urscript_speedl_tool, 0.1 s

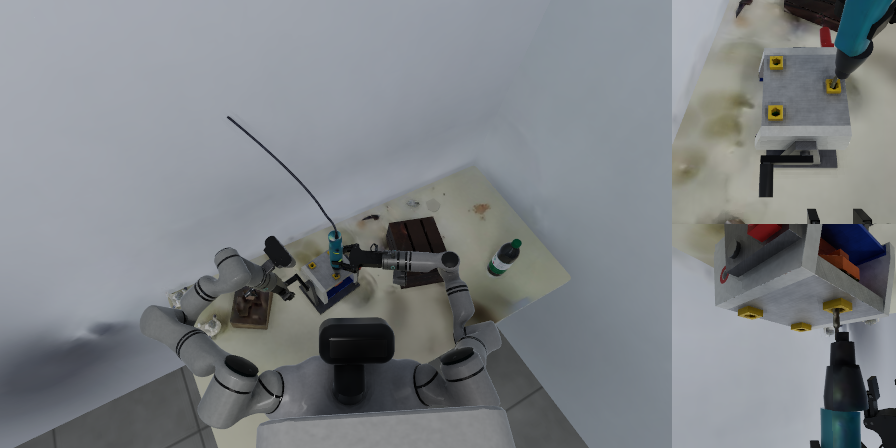R 23 1014 540, -98 17 14, -14 3 -99, 30. L -127 1067 456, 29 93 22, 62 0 -79, 34. Camera 1287, 1 84 54, 100 -2 0

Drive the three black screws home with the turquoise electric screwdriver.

speedl(in_tool([0.017, 0.004, 0.008, 0.00, 0.00, 0.00]), a=5) # right
rq_move(255) # right
speedl(in_tool([0.000, 0.000, 0.000, 0.00, 0.00, 0.00]), a=5) # left
rq_move(120) # left
